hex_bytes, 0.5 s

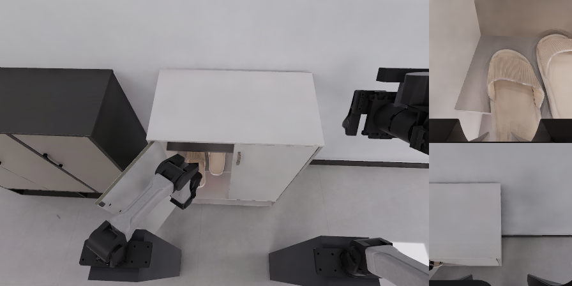R 354 525 318, 3 68 74, 100 0 -4, 73. L -132 1176 424, -6 55 83, 100 2 6, 28. Camera 736, -1 89 46, 100 1 0

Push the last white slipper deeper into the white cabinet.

80080080080080080000265089F55E8676607C2619
